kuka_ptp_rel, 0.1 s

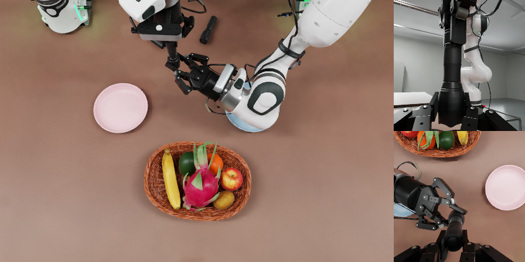R joints 28 8 25 -96 -2 103 56, 363 -49 363, -1 0 -100, -4 -100 0, 27. L joints -19 44 -18 -107 -98 86 147, 363 -51 271, -43 -84 34, -89 46 0, 38. Camera 856 33 1050, -33 -2 -94, 0 100 -2

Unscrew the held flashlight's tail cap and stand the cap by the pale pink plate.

R: PTP_REL {A1 -0.03, A2 -0.08, A3 -0.01, A4 -0.14, A5 0.08, A6 0.16, A7 -0.14}
R: GRIP(0.2)
L: GRIP(0.0)
